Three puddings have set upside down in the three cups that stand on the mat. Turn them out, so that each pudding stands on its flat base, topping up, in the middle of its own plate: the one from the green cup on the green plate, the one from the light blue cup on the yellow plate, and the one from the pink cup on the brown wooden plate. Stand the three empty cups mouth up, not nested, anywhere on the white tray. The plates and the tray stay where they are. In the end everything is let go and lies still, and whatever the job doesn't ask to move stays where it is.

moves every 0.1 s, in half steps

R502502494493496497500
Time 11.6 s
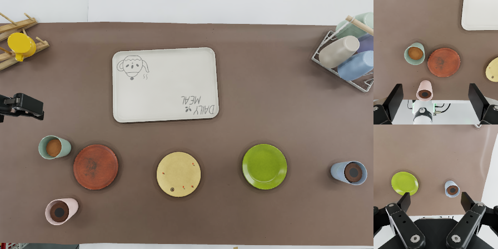C583 R613630272500599489600499496087e603577163 L409636271504599488600497504088e398578161

R504502489487492495500
R511510478474482490500
R517516474467476485500
R519528473462472483500
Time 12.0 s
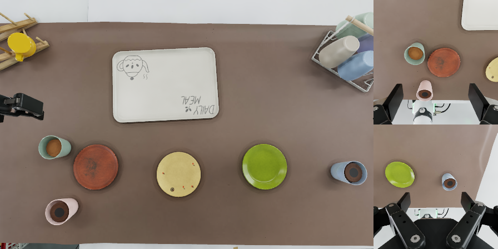C583 R614632267505597478600496503087e603578167 L409636271504599488600497504088e398578161

R521538474458470481500
R522550472458470481500
R523558468458468481500
R524562467457470483500
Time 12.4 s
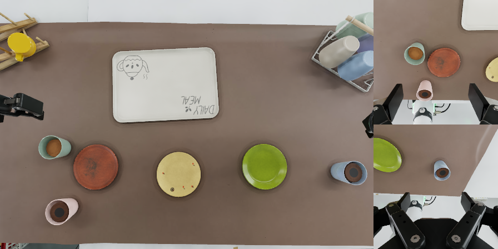C583 R617641262517590459598490519087e601581174 L409636271504599488600497504088e398578161

R524566462459470484500
R523570459461472484500
R523572458461472484500
R522572455463472485500
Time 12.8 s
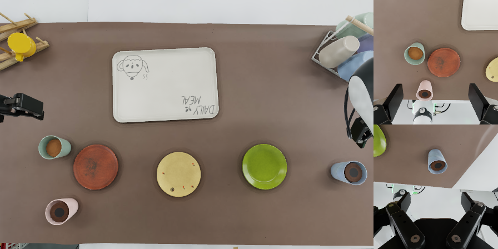C583 R620651258528580447594488531087e599584179 L409636271504599488600497504088e398578161

R522572455463474485500
R522572455465474486500
R523574458465474486500
R524574460465474486500
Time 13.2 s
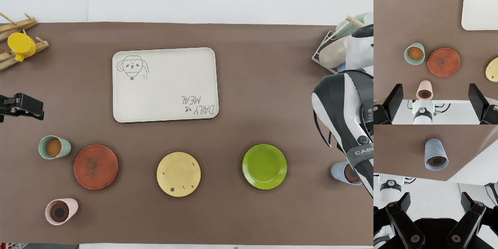C583 R622664251541565436588488545087e596586184 L409636271504599488600497504088e398578161

R523576464464472488500
R524578467464472488500
R524580471466472489500
R520556482476478490500
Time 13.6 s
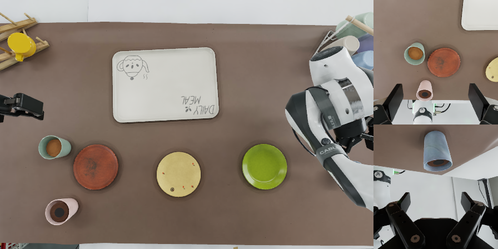C583 R625675245552550431582492556087e594590189 L409636271504599488600497504088e398578161

R519552484478478491500
R518544488479478494500
R518542488479478494500
R514530491484482496500
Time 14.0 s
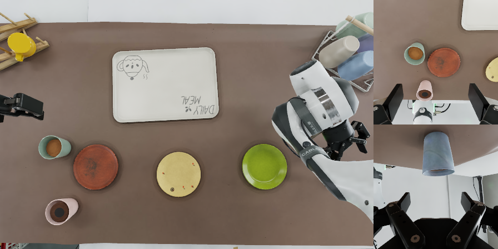C583 R626682243559540430578495563087e592593192 L409636271504599488600497504088e398578161

R513528494486486497500
R512524496488486497500
R514522497490488498500
R514522497492488499500
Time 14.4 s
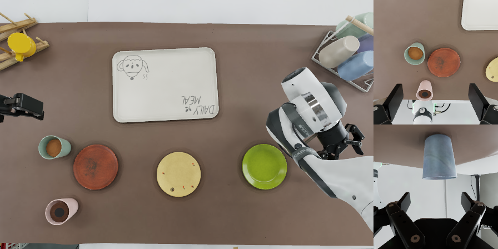C583 R627686241562536430576497565087e591595194 L409636271504599488600497504088e398578161

R512522498492488499500
R512520498492488499500
R511520500492488499500
R511518500492488499500
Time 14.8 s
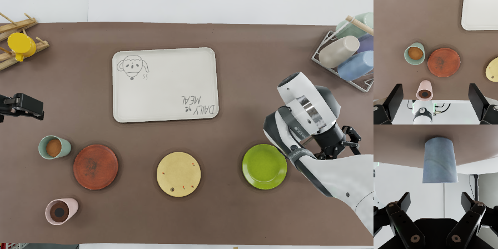C583 R628689240564532430574498567087e591596196 L409636271504599488600497504088e398578161

R510512502494490500500
R509508504496490500500
R509504506497492501500
R507502505499492502500
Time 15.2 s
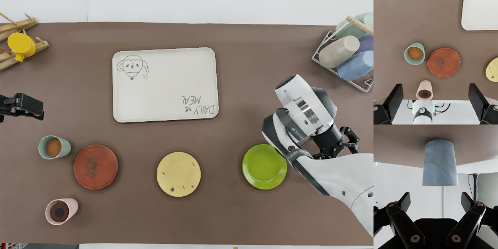C583 R628690240565531430573499568087e590597196 L409636271504599488600497504088e398578161

R507502505499492502500
R507502505499492502500
R505500504499494502500
hold
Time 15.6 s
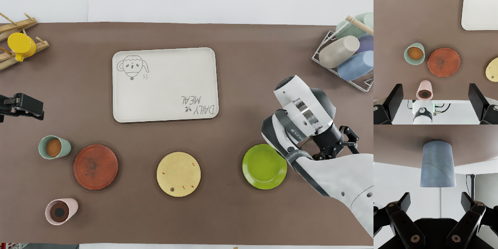C583 R629690241567531432572500570087e590597196 L409636271504599488600497504088e398578161

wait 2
R501496498
R501496498
R501496498
hold
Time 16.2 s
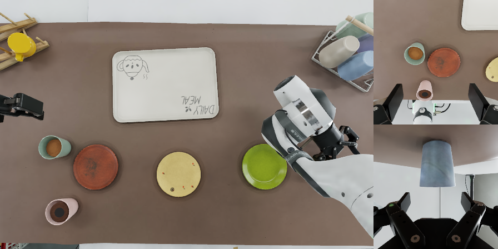C583 R629690241567531432571500570087e590597196 L409636271504599488600497504088e398578161

hold
hold
hold
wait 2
R499516502
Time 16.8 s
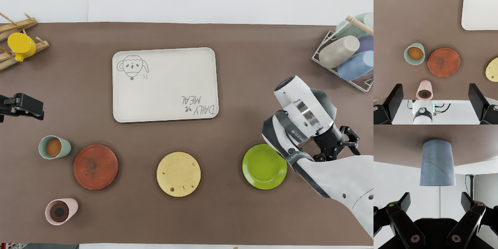C583 R629690240567531433571500570087e590597196 L409636271504599488600497504088e398578161

R496532505
R500556500
R503576497
R515580484
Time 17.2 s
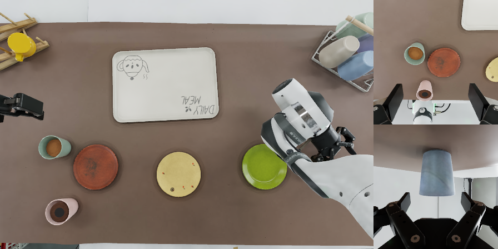C583 R629696240568533434569501572087e590597197 L409636271504599488600497504088e398578161

R525574475500504496500
R531560471500506494500
R525538480502506494500
R526526482502506494500
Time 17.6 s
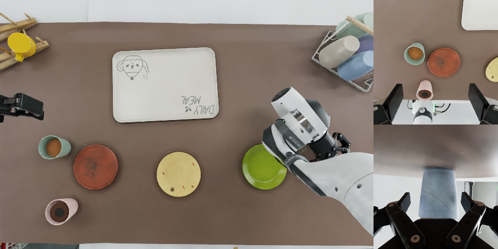C583 R632704236568531433570503572087e591599199 L409636271504599488600497504088e398578161

R523518485504506495500
R523518485505504493500
R521516485505504493500
R519514484505504493500
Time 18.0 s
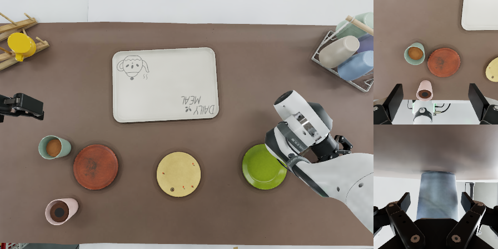C583 R635706234567531433570503572087e592599199 L409636271504599488600497504088e398578161

R519512486504504495500
R519510486504504495500
R518508488506504496500
R514506491506506496500
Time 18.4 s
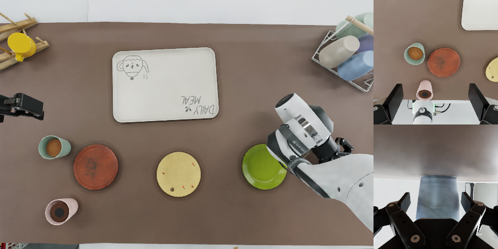C583 R636707233568530433570503572087e592599199 L409636271504599488600497504088e398578161

R511502494506506496500
R508500497507504494500
R505500498507504494500
R505500498506504496500
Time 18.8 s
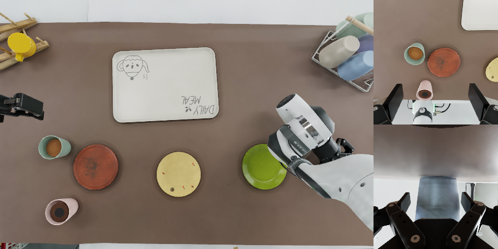C583 R637707232567531433570503571087e592599199 L409636271504599488600497504088e398578161

R505500498506504496500
R505500498504504495500
R504500500
hold
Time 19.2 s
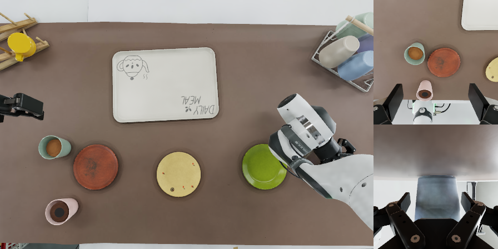C583 R638707232567531432571500570087e593599199 L409636271504599488600497504088e398578161

hold
hold
hold
hold
R497502501499500502460
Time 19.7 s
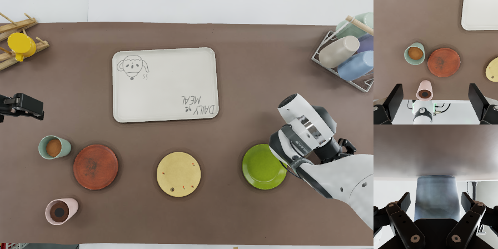C583 R638707232567531432571499570087e593599199 L409636271504599488600497504088e398578161

R497502501499500502460
R497502501499500502460
R497502501499500502460
R497502501499500502460
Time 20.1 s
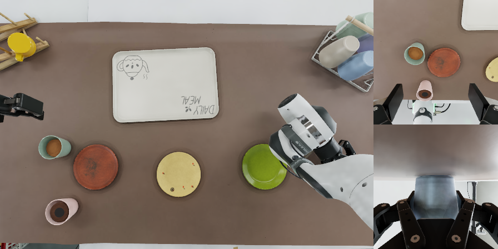C583 R638707232567531432571499570068e593599199 L409636271504599488600497504088e398578161

R497502501499500502460
R497502501499500502460
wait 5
R497500501
R498502499
hold
R496486500
R496472500
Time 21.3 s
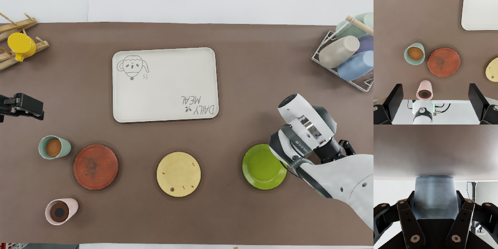C583 R638707232567531432571500570068e593599198 L409636271504599488600497504088e398578161

R471462503508490501490
R447452505516482502490
R425450505524470505490
R414450500531464504490
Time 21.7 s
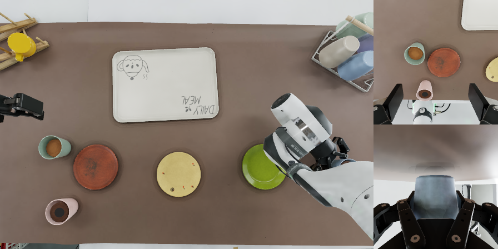C583 R630704235570538440565499576068e591595194 L409636271504599488600497504088e398578161

R412454493532462502490
R418456491532462500490
R423462493531464497490
R428468497531468497490
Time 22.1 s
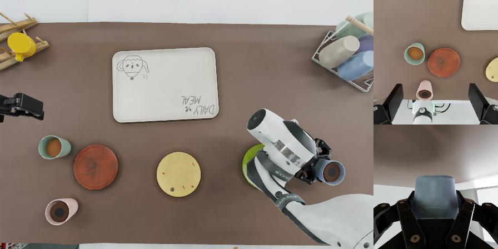C583 R616700236577547457553492585068e588587183 L409636271504599488600497504088e398578161

R429472500529470497490
R428474502529470498490
R428476504527472498490
R425476505527472498490
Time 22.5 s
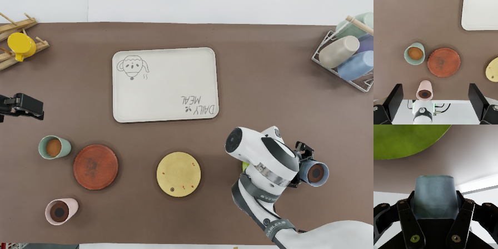C583 R600698237581554476539482590068e586583174 L409636271504599488600497504088e398578161

R424476506527474498490
R424476506529474498490
R424478508529476498490
R424478508529476498490
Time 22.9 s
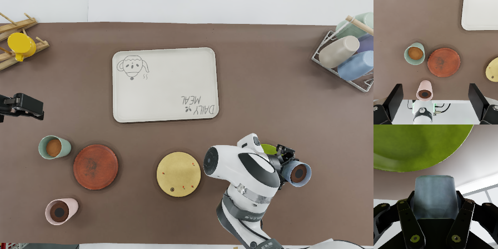C583 R586696239581558492528473592068e584581170 L409636271504599488600497504088e398578161

R424480508526476500490
R423480510526476500490
R422480512526476500490
R421480514528478500490
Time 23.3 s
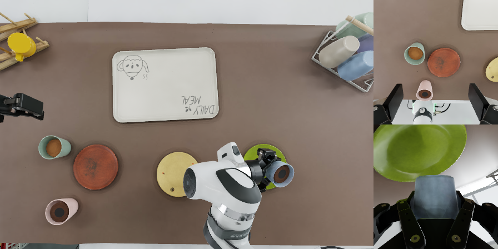C583 R574696239580560506518467592068e582581167 L409636271504599488600497504088e398578161

R419480515528478500490
R415480518528478500490
R413480519528478500490
R412484521527478502490
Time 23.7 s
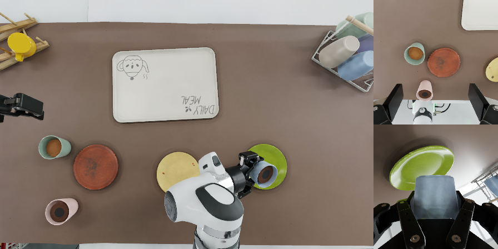C583 R558694241577560523507457590068e579581165 L409636271504599488600497504088e398578161

R409488522525480501490
R409492524525480501490
R406496525525480501490
R404500524525480501490
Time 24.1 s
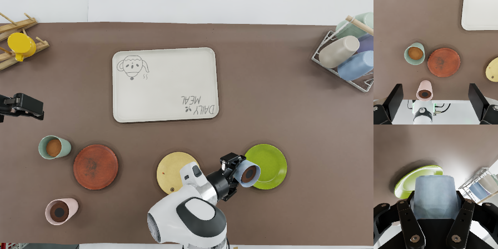C583 R546692242572559536498450586068e577581164 L409636271504599488600497504088e398578161

R402502524527480502490
R402502524527480502490
R400502525526480504490
R400502525526480504490
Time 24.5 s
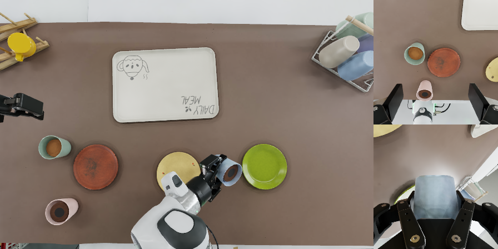C583 R532693243566557550490441580068e572583165 L409636271504599488600497504088e398578161

R400502525526480504490
R400502525526480504490
R398504524528478505490
R398504524527478507490
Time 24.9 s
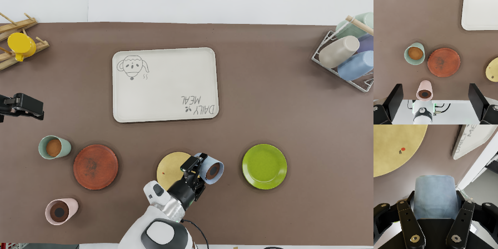C583 R518693246558553563482434573068e567586167 L409636271504599488600497504088e398578161

R397506521527478507490
R397506521527476507490
R403506522527476507490
R413508519527478508490
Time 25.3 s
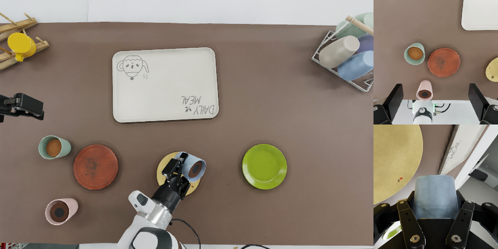C583 R502694247546546576473425561068e561590168 L409636271504599488600497504088e398578161

R426506518525482508490
R448504516519490507490
R457502517517492507490
R461498517517492507490
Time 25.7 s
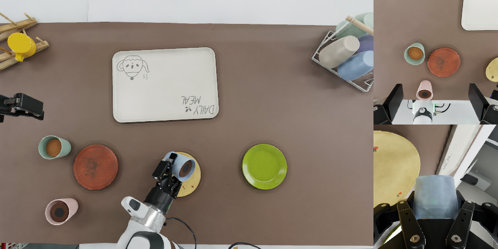C583 R495695248540543581471422555068e558593169 L409636271504599488600497504088e398578161

R463498518517490505490
R466498515516492504490
R469500513515492506490
R469500513515494506490
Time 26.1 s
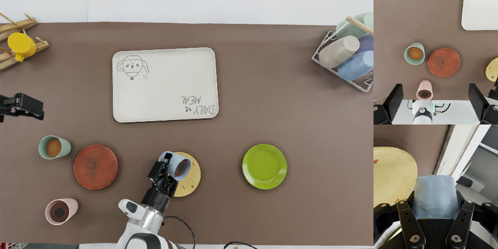C583 R491696249535540585469419550068e557594169 L409636271504599488600497504088e398578161

R470498516515492506490
R470498516515492506490
R477498515513496505490
R482498512511498504490
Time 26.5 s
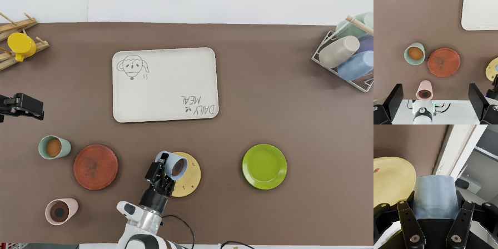C583 R488696249532538587468418548068e556595169 L409636271504599488600497504088e398578161

R486496514509500504490
R488494515509500504490
R490494513509500504490
R492494514509500504490
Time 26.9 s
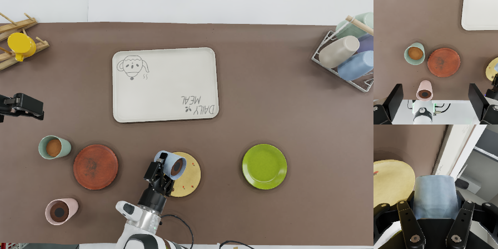C583 R487696249532537587469417547068e555595169 L409636271504599488600497504088e398578161

R494498510509500504490
R495498507506500502490
hold
hold
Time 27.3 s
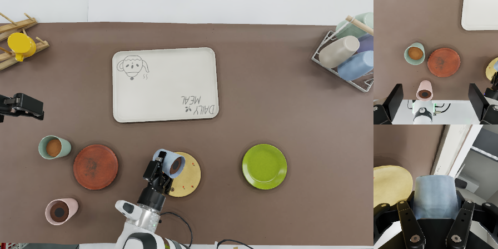C583 R486696251531536588470416545068e554596169 L409636271504599488600497504088e398578161

R502496501
R504496500
R504496500
R503498499
